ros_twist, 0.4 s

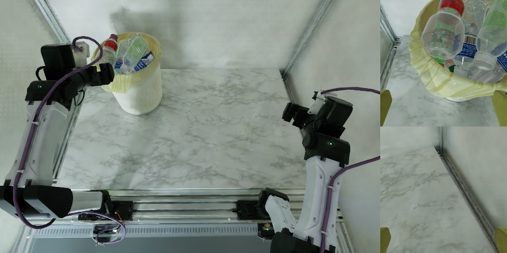R 267 -412 296, 78 -32 -54, -38 -93 0, 93. L 403 311 354, 85 1 -53, 5 -100 6, 91. Camera -110 -9 851, 51 -1 -86, -1 -100 1

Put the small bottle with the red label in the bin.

right_twist: {linear: {x: 0.000, y: 0.000, z: 0.000}, angular: {x: 0.00, y: 0.00, z: 0.00}}
right_gripper: {position: 0.093}
left_twist: {linear: {x: -0.171, y: 0.038, z: -0.042}, angular: {x: 0.04, y: 0.01, z: 0.11}}
left_gripper: {position: 0.093}
